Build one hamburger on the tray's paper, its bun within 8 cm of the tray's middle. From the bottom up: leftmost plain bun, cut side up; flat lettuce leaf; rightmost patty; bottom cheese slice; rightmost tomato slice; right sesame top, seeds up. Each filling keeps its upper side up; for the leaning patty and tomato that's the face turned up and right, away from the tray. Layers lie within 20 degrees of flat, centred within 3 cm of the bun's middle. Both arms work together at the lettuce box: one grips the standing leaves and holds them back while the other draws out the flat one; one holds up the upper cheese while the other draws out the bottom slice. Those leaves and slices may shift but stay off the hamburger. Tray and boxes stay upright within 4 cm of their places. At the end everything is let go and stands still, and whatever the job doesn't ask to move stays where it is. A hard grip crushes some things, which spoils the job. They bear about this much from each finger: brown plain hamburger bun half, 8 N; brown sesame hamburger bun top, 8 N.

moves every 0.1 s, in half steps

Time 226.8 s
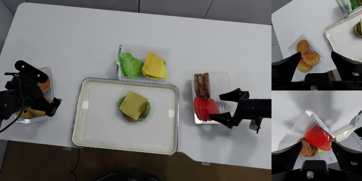C571 R572673290432571521444470423095 L429654296506591542586517452098

R505514493494502499500 L430512487486520501500
R505514493494502499500 L449508488488518500500
R505516493494502499500 L459504488491516498500
R505514493494502499500 L465502489495514495500
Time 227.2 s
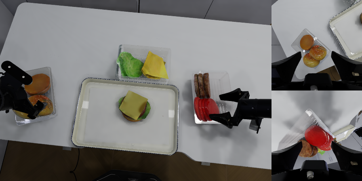C571 R572673290432571521444470423095 L419656294507593536582515445098

R505514493494502499500 L469502488495514495500
R505514493494502499500 L475500489497514495500
R505514493494502499500 L482500491497512495500
R505514493494502499500 L486498493497510495500
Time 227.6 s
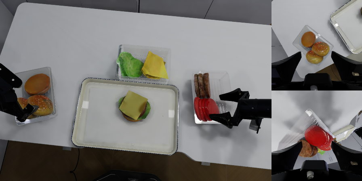C571 R572673290432571521444470423095 L413656292510593534579514440098

R505514493494502499500 L491498494497508495500
R505514493494502499500 L491498496497508495500
R505514493494502499500 L493498495497508495500
R505514493494502499500 L493498495497508495500
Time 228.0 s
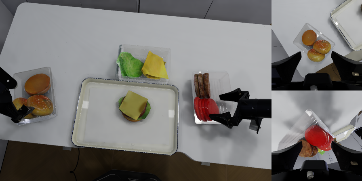C571 R572673290432571521444470423095 L410656292512594533577512438098

R505514493494502499500 L497498495499506494500
R505514493494502499500 L504496497499504494500
R505514493494502499500 L508496498499504496500
R505514493494502499500 L508496498
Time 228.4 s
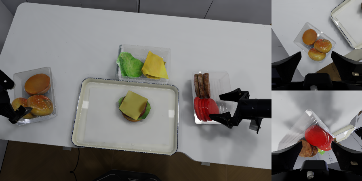C571 R572673290432571521444470423095 L409656292512594533577512437098

R505514493494502499500 L508496498
R505516493494502499500 L510496498
R505514493494502499500 L508498498
R505514493494502499500 L504498501
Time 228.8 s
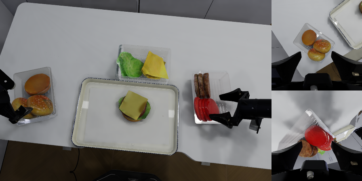C571 R572673290432571521444470423095 L409656292513594533576511436098

R505514493494502499500
R505514493494502499500
R505514493494502499500
R505514493494502499500
R505516493494502499500
R505514493494502499500
R503510495496496491500 L510526500491504494500
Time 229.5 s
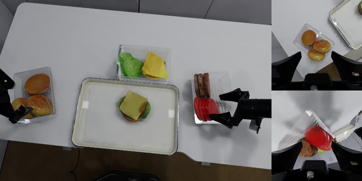C571 R572673290432571521444470423095 L410656292514594532576511436098

R504506497497488486500 L518546500486506491500
R502504498498486482500 L523552502484508489500
R502502500498486482500 L522550500484508491500
R500500502499486484500 L522544498484508493500
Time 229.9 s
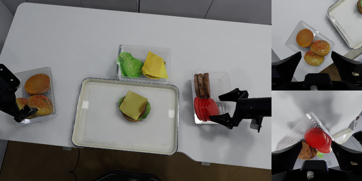C571 R572674289436575517447472420095 L411663293519595525575502434098

R501496504501488485500 L522540496486508493500
R501496506502490487500 L520532496489506494500
R500494508502490489500 L518526496491506496500
R500492510504492489500 L515524495491506496500
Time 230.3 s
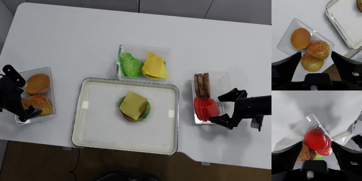C571 R572676289440579512450474418095 L413668293523596519573496431098

R500490510504492491500 L515522495493504495500
R500488512505492493500 L513518495493504495500
R498490513505486485500 L513512495495504497500
R497490515505478476500 L511508496
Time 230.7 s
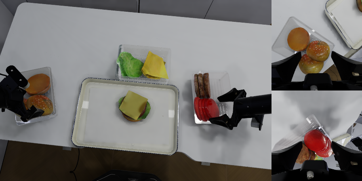C571 R573676288442581510451475417095 L414670293525596516572493431098

R497490517506472470493 L509506496
R498488519508470468493 L509504496
R500486520509476476500 L507504495
R501488516509482486500 L507504495
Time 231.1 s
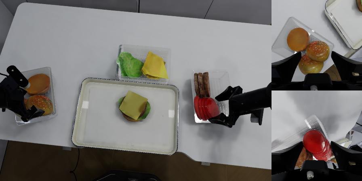C571 R572676288453588502457479412090 L414670293525596516572493431098

R501490516509488492500 L507504495
R501490516509490494500 L505504495
R503488516509490494500 L503502495
R501488516509490494500
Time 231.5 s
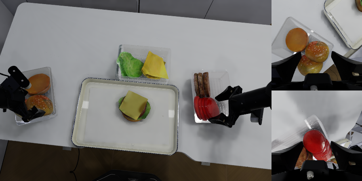C571 R572676288453588502458479412090 L415671292525596515571492430098

R501490516509488494500
R501490516509490494500
R501488516509490494500
R503488516509490494500
R501490516509490494500
R501490516509488494500
R503488516509488494500
R501484516516490491500
R502476518522490489500
R500474522526482489500
R502470528530476486500
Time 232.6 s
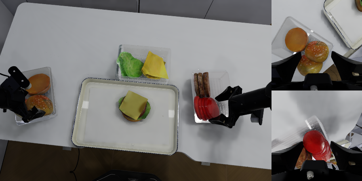C571 R572676288455589502460482410089 L415671292526596515571492430098

R500470529526478489500
R502470528523484491500
R502470528521490492500
R502470528521492492500
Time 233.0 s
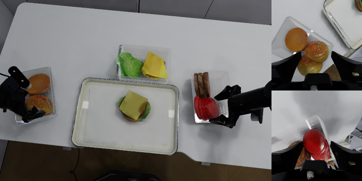C571 R572676288456590502464485408089 L415671292526596515571492430098

R501472526519492494500
R501472526519492494500
R501474524517494495500
R499478516511498496500
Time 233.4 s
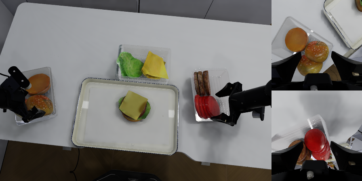C571 R573675291459591507467492406089 L415671292526596515571492430098

R495486507506498499500
R496492501
R495498497
R495498495
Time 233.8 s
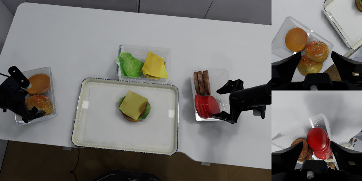C571 R573673293461591510467496406089 L415671292526596515571492430098

R495500495
R497500495
R497500495
R497500496
hold
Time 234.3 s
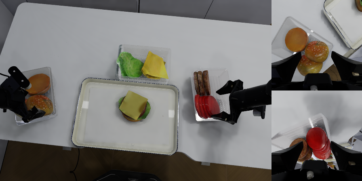C571 R573673292460591509467495406089 L415671292526596515571492430098

hold
hold
R501506504494510499500
R504510507487518498500
R504510507487516498500
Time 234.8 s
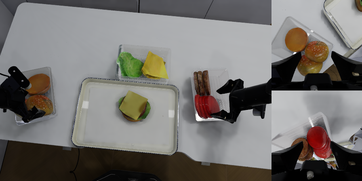C571 R572673293460591509463493407089 L415671292526596515571492430098

R500518502488510500500
R496524499490502500500
R498522498492500500500
R496522499492500500500
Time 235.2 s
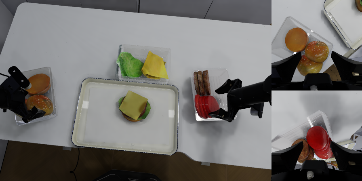C571 R572674293459591507461490408089 L415671292526596515571492430098

R494524499492498500500
R496522499492500500500
R500518498494500499500
R504514497
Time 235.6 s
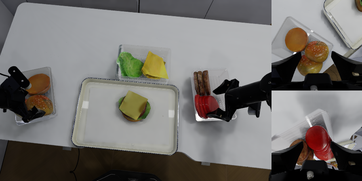C571 R570676294459591505462488408089 L415671292526596515571492430098

R504512497
R504512497
R504512497
R504510497
R504506497
hold
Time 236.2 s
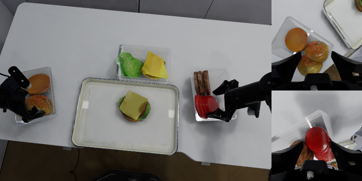C571 R571677293459591504462487409089 L415671292526596515571492430098

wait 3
R503502504502494500500
R505504507506488499500
R505508507507480496500
R505510507509476494500
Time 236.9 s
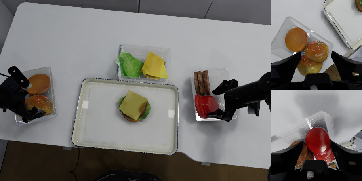C571 R571678294460591503467488406089 L415671292526596515571492430098

R505510505509472492500
R503510505511468492500
R501510504511466492495
R503510504511466492495
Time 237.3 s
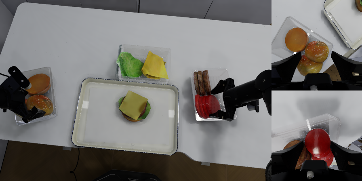C571 R571679294463593500482493402086 L415671292526596515571492430098

R503508504507476495500
R503504504505486497500
R503504504504494499500
R501502504
